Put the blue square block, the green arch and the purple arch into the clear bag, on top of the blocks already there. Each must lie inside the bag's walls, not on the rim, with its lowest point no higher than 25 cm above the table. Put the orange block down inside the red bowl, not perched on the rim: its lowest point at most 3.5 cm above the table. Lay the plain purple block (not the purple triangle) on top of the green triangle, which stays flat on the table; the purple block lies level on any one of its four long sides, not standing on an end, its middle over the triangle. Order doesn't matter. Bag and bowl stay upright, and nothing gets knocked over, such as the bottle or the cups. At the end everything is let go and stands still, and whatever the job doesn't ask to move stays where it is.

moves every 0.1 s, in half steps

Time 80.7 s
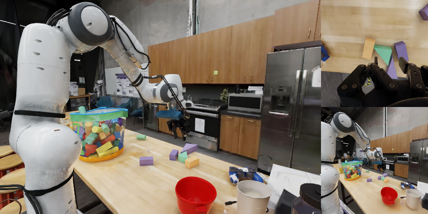C509 R526580451511599508427503568052e442462374

R567542494505520504500
R568548496505522504500
R565548499504520501500
R563548499504520501500
R557544499504518501500
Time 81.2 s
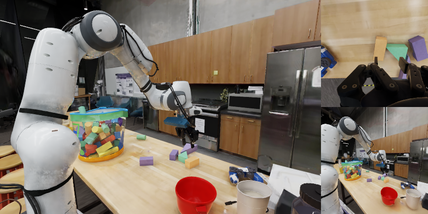C509 R536588447512599508435502576052e448466378

R549536503503516503500
R537532507503514503500
R530528511504512501500
R525526514504512501500
R521524513504510501500
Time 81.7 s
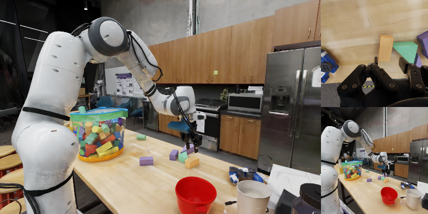C509 R540594446513599507440502580052e451469381

R522522511504510501500
R522522511504508501500
R522522509504508501500
R520518510501508503500
R518514510501506503500
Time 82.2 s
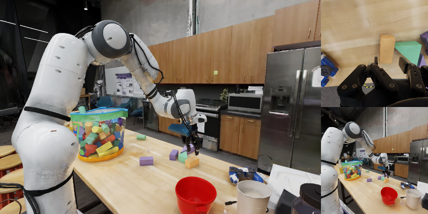C509 R541597446513599508442501582052e453470383

R517508512502506501500
R515504511
R514504509
R514504509
R512504508
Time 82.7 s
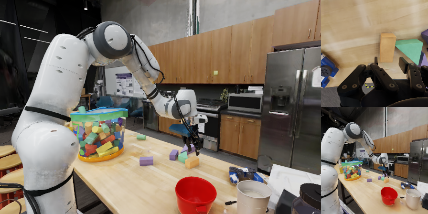C509 R542597447513599508444501583052e454471383

R508504509
R502504507
R497502503
R496500501
R497496497
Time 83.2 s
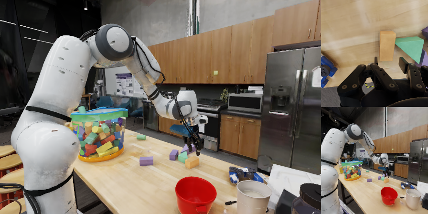C509 R543598448513599508445500583052e454472385

R497496497
R497496495
R497496497
R497496497
R497496497
R497496497
R497496497
R496496499
R496496499
R501504503
R506510506503500499500
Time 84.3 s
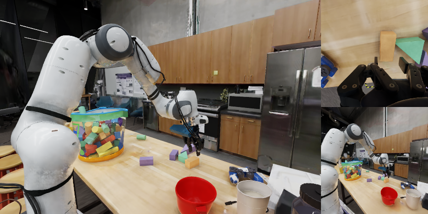C509 R543598448513599508444500583052e454472385

R508520507
R510532507
R512542508
R514550509
R515554511
